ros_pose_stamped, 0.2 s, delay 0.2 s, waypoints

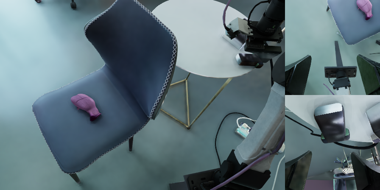R 369 -534 749, -1 -16 -99, 93 -37 5, 76. L 280 332 899, 45 -1 -89, 0 -100 1, 87. Camera 31 -6 1162, 47 -16 -87, -19 -98 8
right_pose: {position: {x: 0.3691, y: -0.5337, z: 0.7488}, orientation: {x: 0.825, y: 0.559, z: -0.051, w: 0.065}}
right_gripper: {position: 0.0762}
left_pose: {position: {x: 0.2804, y: 0.3323, z: 0.8988}, orientation: {x: 0.973, y: -0.001, z: 0.233, w: 0.004}}
left_gripper: {position: 0.0870}

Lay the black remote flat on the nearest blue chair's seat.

right_pose: {position: {x: 0.3783, y: -0.5191, z: 0.7576}, orientation: {x: 0.771, y: 0.634, z: -0.023, w: 0.060}}
right_gripper: {position: 0.0761}
